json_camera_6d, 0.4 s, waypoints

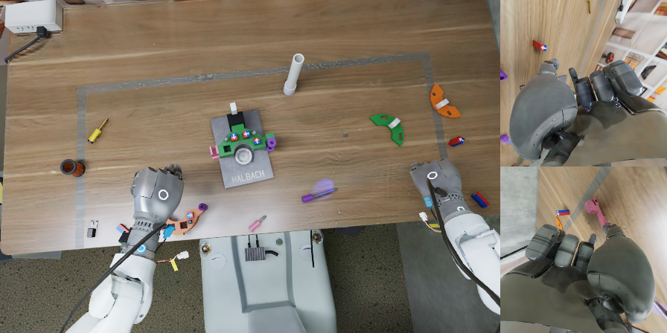R 456 39 831, 53 5 85, 8 99 -11, 23, tips -53 -145 234, -52 -173 233, -27 -142 136, -6 -143 132, 16 -145 128. L -201 31 743, -38 -22 90, 18 -97 -16, 26, tips -48 151 226, -46 185 226, -21 153 128, -1 156 123, 20 157 118. Camera 888, 0 -16 -99
{"right": {"position": [0.456, 0.039, 0.831], "rotation": [0.845, -0.126, -0.520, 0.080, 0.991, -0.111], "gripper": 0.023, "thumb": [-0.053, -0.145, 0.234], "index": [-0.052, -0.173, 0.233], "middle": [-0.027, -0.142, 0.136], "ring": [-0.006, -0.143, 0.132], "little": [0.016, -0.145, 0.128]}, "left": {"position": [-0.201, 0.031, 0.743], "rotation": [-0.909, -0.102, -0.404, 0.181, -0.970, -0.162], "gripper": 0.026, "thumb": [-0.048, 0.151, 0.226], "index": [-0.046, 0.185, 0.226], "middle": [-0.021, 0.153, 0.128], "ring": [-0.001, 0.156, 0.123], "little": [0.020, 0.157, 0.118]}}

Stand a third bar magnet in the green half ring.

{"right": {"position": [0.456, 0.039, 0.831], "rotation": [0.845, -0.127, -0.520, 0.080, 0.990, -0.112], "gripper": 0.025, "thumb": [-0.053, -0.146, 0.234], "index": [-0.052, -0.172, 0.233], "middle": [-0.027, -0.142, 0.136], "ring": [-0.006, -0.143, 0.132], "little": [0.016, -0.145, 0.128]}, "left": {"position": [-0.226, 0.070, 0.747], "rotation": [-0.846, -0.230, -0.481, 0.329, -0.935, -0.132], "gripper": 0.029, "thumb": [-0.048, 0.151, 0.226], "index": [-0.046, 0.185, 0.226], "middle": [-0.021, 0.153, 0.128], "ring": [-0.001, 0.156, 0.123], "little": [0.020, 0.157, 0.118]}}
